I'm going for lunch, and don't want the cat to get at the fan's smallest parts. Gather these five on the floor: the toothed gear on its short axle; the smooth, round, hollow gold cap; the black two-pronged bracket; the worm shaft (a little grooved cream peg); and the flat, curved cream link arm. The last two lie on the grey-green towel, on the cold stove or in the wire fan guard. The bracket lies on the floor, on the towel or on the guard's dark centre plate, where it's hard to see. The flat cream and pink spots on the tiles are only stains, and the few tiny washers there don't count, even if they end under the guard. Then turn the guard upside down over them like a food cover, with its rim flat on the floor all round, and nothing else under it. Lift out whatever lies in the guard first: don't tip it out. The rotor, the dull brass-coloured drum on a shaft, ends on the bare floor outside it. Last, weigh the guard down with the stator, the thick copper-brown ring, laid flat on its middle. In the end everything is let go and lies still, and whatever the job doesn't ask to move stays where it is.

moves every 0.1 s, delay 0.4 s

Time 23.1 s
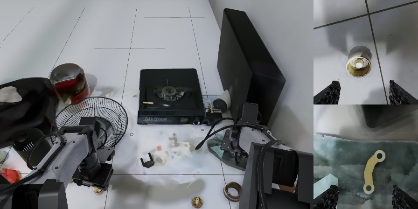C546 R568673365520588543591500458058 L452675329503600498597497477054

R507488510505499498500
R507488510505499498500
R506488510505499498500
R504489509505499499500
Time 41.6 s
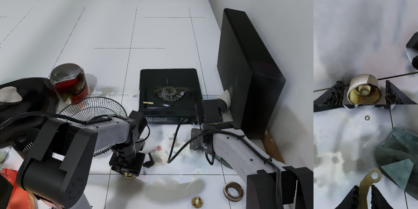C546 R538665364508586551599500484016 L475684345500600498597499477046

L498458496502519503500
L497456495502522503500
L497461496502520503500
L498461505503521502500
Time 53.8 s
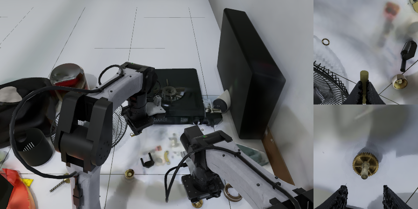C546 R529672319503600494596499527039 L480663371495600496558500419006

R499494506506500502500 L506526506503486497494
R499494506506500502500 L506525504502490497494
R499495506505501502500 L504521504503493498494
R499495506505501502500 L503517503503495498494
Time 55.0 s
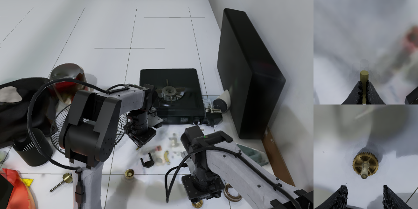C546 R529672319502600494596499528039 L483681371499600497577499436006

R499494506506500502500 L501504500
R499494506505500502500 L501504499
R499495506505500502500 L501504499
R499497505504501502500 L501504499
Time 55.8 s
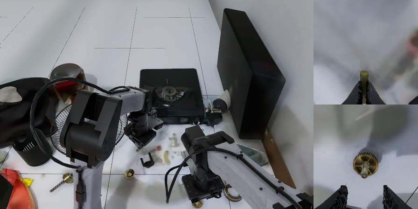C546 R529672319502600496596499528039 L483683371499600498577499436006

R499497505504501502500
R499496505504500502500
R499496505504500502500
R499496505504500502500
R499496505504501502500
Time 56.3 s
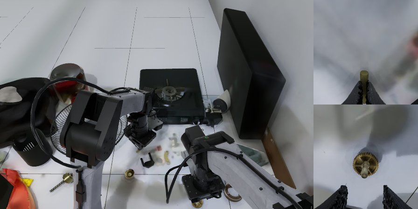C546 R529672319502600496596499528039 L483684371499600498578499437006

R499496505504501502500
R499497505503500501500
R499498505503500501500
R499498505503500501500
R499498504
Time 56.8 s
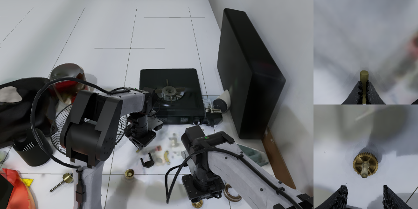C546 R529671319502600497596499528039 L483684371500600498578499438006

R499498504
R499498504
R499498505
R499498505
R499508505503500501518
R499516506502500501518
R498521507503500501510
R497516510503500502500
R496514512504501502500
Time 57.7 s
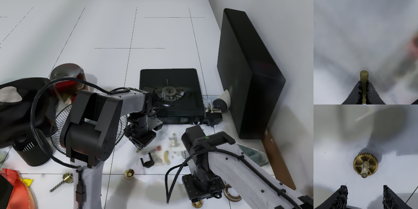C546 R529671319502600497596499528043 L483684371500600498578499438006

R496513512504500502500
R497513510503500501500
R497512509503500501500
R497511509503500501500
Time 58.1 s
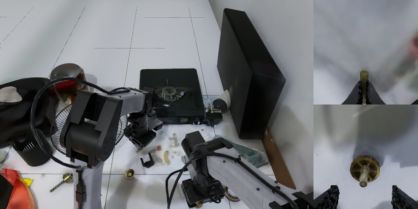C546 R530676318502600496596499528057 L483684371500600498578499438006

R497511508503500501500
R497511508503500501500
R497508508503500501500
R497505508
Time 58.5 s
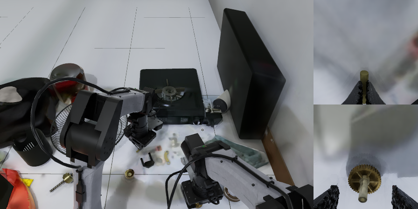C546 R530680319502600497596499528057 L483684371500600498578499438006

R497503507
R498502506
R498502504
R499501504
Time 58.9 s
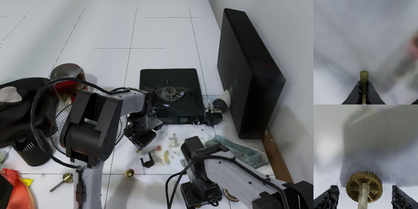C546 R530683319502600497596499528057 L483684371500600498578499438006

R499501503
R499501503
R499501503
R499501503
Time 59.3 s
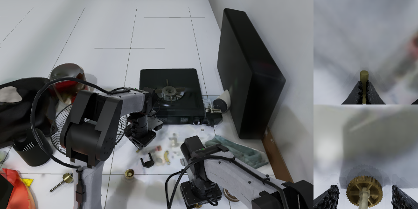C546 R529683320501600499596499528057 L483684371500600498578499438006

R499501503
R499501503
R499501503
R499501502
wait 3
R500500500500501500467
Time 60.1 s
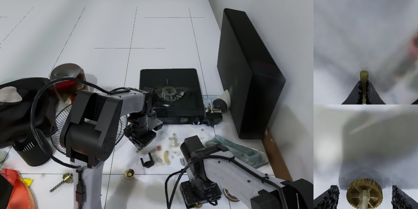C546 R529683321501600499596499528057 L483684371500600498578499438006

R500500500500501500467
R500500500500500500482
R500500500500500500493
R500500500500500500493
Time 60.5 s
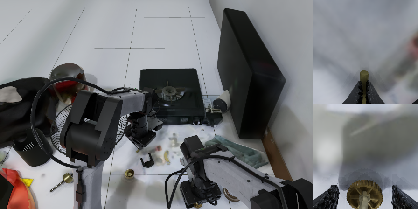C546 R529683321501600500596499528050 L483684371500600498578499438006

R500500499500500500493
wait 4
L499500500500500500526
L499500500500500500526
L500485500500500500519
L500469500
L500465500
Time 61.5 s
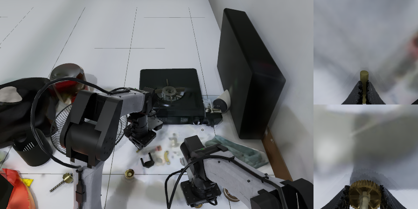C546 R529683321501600500596499528032 L483684371500600498578499438009

R501485500 L498444500503501501500
R501470500 L496428497505502503500
R490456507 L480423487507503505500
R480447516 L465427476507504507500
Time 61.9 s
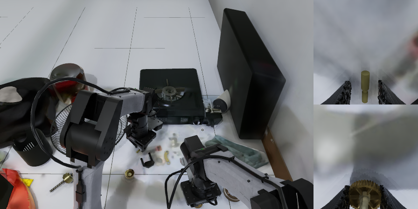C546 R529683321501600500596499528032 L483684371499600497578499438031

R473463519 L454449466505504509500
R471484517496502498490 L449470463502504510500
R472499515494503498490 L448486463500505510500
R480499512497504498490 L463491475499505509500
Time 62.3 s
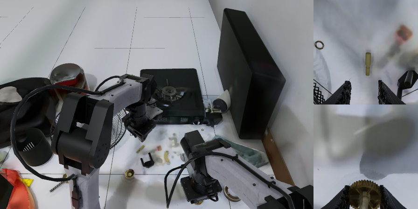C546 R527676323500600501596500528032 L482667372500600504578502438031

R476497519500503500490 L470488481501505507500
R469498524502503501490 L473487484503506507500
R464500529502502501490 L470488481503505507500
R464506529502502502490 L476487487503504506500
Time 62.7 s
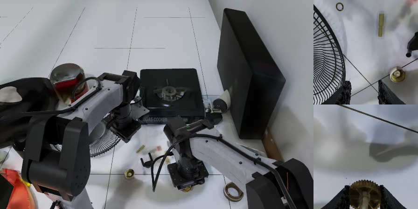C546 R519671329501600498596499530032 L469659363496600508578508438031

R469509527503503502490 L485488494503504505500
R472510525503503502490 L491491497501504504500
R475509522503502502490 L492492497501503504500
R479505519503502503490 L492492497501502504500
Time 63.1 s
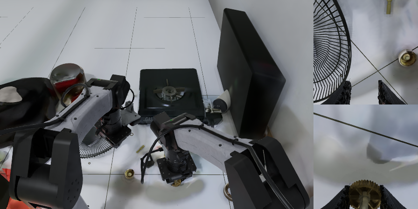C546 R511673334502600497596499529032 L462658358493599509576511436031

R484505515503501503490 L492492497501502504500
R488506512503501502490 L492492497501502504500
R489507510502501502490 L492492497501502504500
R491508508 L492492497501502504500
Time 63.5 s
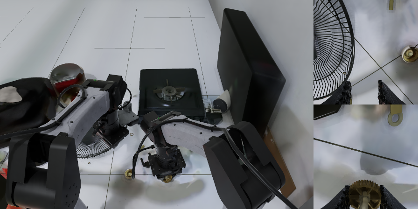C546 R505677339503600496596498528032 L461657357493599510575512435031

R492509507 L492492497501501504500
R493510505 L493493497501501503500
R494511503 L495493497
R496509502 L496495496
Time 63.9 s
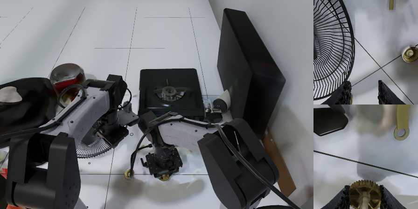C546 R503679341501600498596499527032 L461657357492599510575512435031

R496507501 L497495496
R496505501 L497495496
R497505500 L497495497
R497505500 L497496496
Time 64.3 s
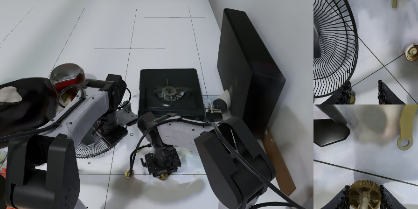C546 R502681342501600499596500527032 L460657358491599511574514434031

R497505499 L497496497
R497504499 L497496497
R498504499 L497496497
R498504499 L497496497
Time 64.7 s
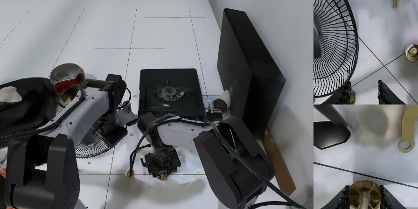C546 R502682343500600500596500527032 L460657358491599511574515434031

R498504499 L497496497
R498504499 L498496497
R498504499 L498496498
R498504500 L499497499
R498502500 L500498500
R498501501 L500498501
R498500501 L500498501
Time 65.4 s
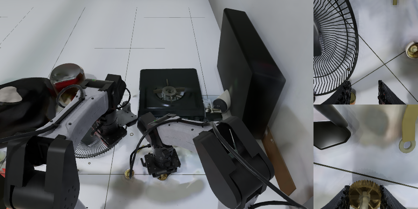C546 R502682343500600500596500527032 L459656357490599511574515434031

L500498501
L500498501
L500498501
L500498501
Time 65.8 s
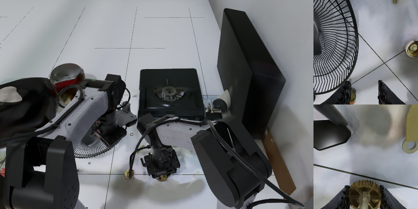C546 R501683342501600499596500527032 L459656356490599511574515434031

L500498501
L500498501
L500498502
L500498502
L500498502
R499499501501500500526 L500498502
R499499501501500500526 L500498502
R500484501501500500518 L501498502
R501469501 L501498502
R501466501 L501499502
R504456500
R509449497
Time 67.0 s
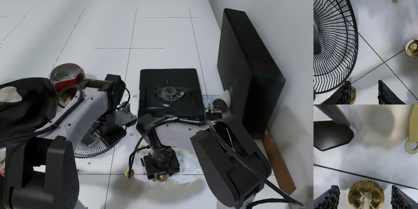C546 R501683342501600499596500527056 L459656356489599510574515434031

R512443495
R526452492
R541465487
R551476484498499498500
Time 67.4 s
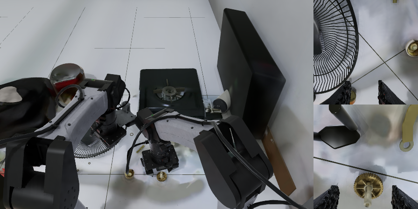C546 R500677343500600499596500527057 L459656356489599511574515434031

R554487482497498497500 L503503501504500504500
R553495480497496497500 L506507502507501508500
R553499480498496498500 L508510502510501511500
R538497484499495499500 L506511501508500509500
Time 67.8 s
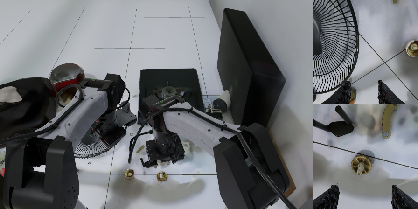C546 R505664344498600502597501525057 L459655357490599511574515434031

R536496486500495499500 L504512504510498510500
R538497487500494499500 L503513507512497511500
R547499484500496499500 L506515506514498512500
R535497487500496499500 L503511506511498509500
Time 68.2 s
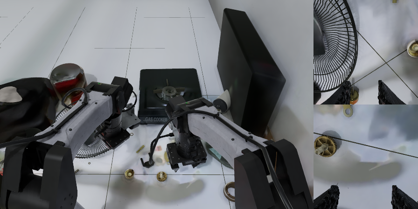C546 R520664340500600499597500523057 L461656356483597515570523432031

R533497487500494499500 L501511508513497509500
R536499486500494499500 L500511510514497510500
R546501483500495499500 L502515508515499512500
R533498486500495499500 L501512508512498509500
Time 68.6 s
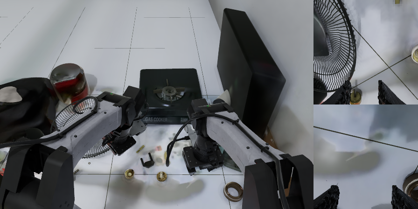C546 R532665337500600499598500522057 L463659355473593523565536433031

R530499488501493499500 L497511510512498508500
R529501488500493499500 L495512511511497507500
R533503487501495499500 L495515509509498507500
R529501489502495499500 L496515508508499506500
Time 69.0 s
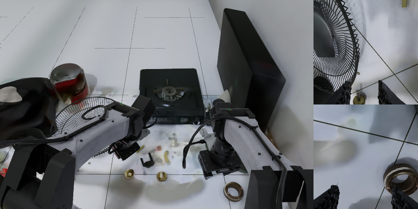C546 R543666335500600498598501521057 L464662356464588532560548436031

R521500493502494499500 L497514508506499505500
R515502496503494499500 L498513505504499504500
R511505496503495499500 L499511504503499503500
R509507496502496499500 L500511501
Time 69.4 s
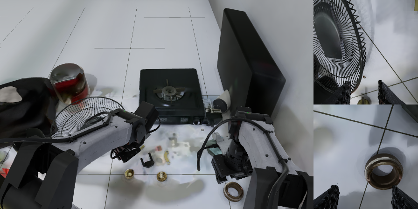C546 R552667332499600497598502522057 L462663358459582539558557441031

R508507497502497499500 L500511500
R508506498502497498500 L500512499
R507507497502498499500 L499512499
R507507497 L499512499
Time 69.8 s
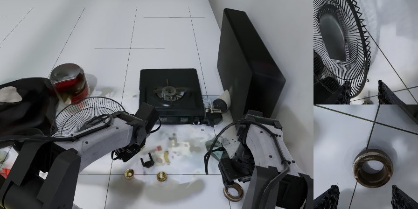C546 R556669330499600497597502525057 L462664360457580542557560444031

R507505497 L499512499
R505503498 L499512499
R504502498 L499512499
R503501497 L500510499
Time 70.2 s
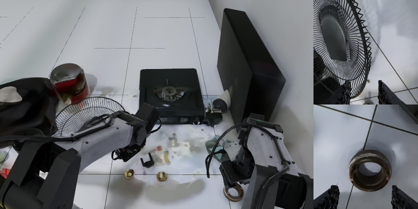C546 R558671330499600498597501526057 L462664360457579543556561444031

R503501496 L501505500
R503501495
R503501496
R502501496
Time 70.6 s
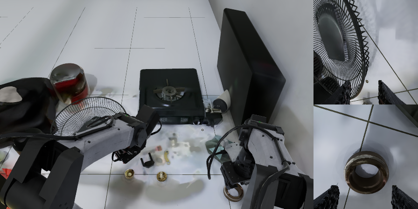C546 R559672330500600499597500526057 L462666360456579542556561444031

R502501496
R502501496
R502501496
R502501496
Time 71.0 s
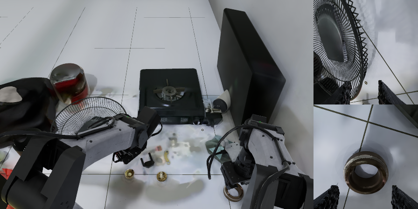C546 R559672330500600499596500526057 L462666360455579543556562445031

R502501496
R502500497
R501499499
R501498500
R501498500
hold
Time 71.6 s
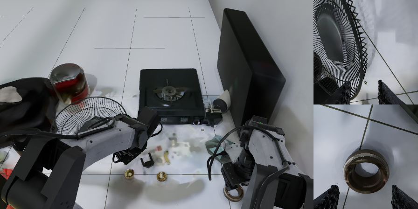C546 R559673330499600498596501527057 L462667360455579543556562445031

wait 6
R501499500500500499529 L495508505500500500506
R501499500500500499529 L490516510500500500506
R500507500500500499515 L486523513
R500514500 L486522516
R500518501 L490517517
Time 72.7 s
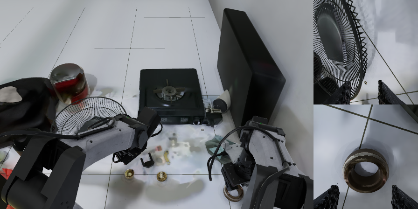C546 R559672329500600499596501527064 L462667360455579543556562445032

R500517503 L494513517502503498500
R501512505 L498507513501503497500
R500512504 L499506510501503497500
R500513502 L500506509500502497500
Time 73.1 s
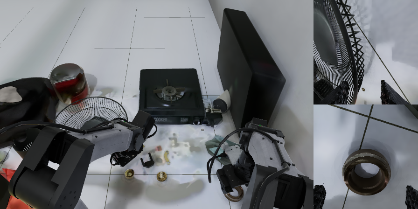C546 R559674329500600499596501527085 L458674362453578541556562445037

R500515501 L499508507499502497500
R500515501 L499509506499502497500
R500514501 L499508506499502497500
R500514501 L499508506499502497500
